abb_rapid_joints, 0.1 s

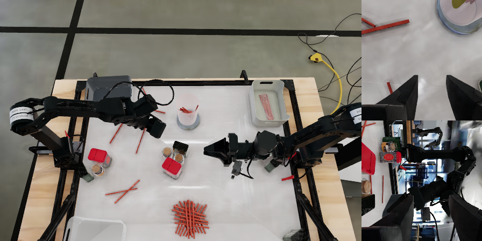R joints 6 84 18 63 7 -90, -17 -71 193, 1 100 -3, 0 3 100, 33. L joints 19 90 52 -27 -7 -37, 130 129 84, 24 -39 -89, -56 -80 20, 26. Camera -305 13 1049, 42 0 -91, 0 -100 -1
T_ROB_R: MoveAbsJ [6.1,83.6,18.5,63.0,6.6,-90.3], vmax, fine, tool0;
T_ROB_R: g_MoveTo 33.0;
T_ROB_L: MoveAbsJ [18.5,90.1,52.3,-26.5,-6.5,-37.5], vmax, fine, tool0;
T_ROB_L: g_MoveTo 25.9;

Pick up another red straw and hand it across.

T_ROB_R: g_MoveTo 34.2;
T_ROB_L: MoveAbsJ [19.0,93.6,56.3,-36.0,-5.3,-43.1], vmax, fine, tool0;
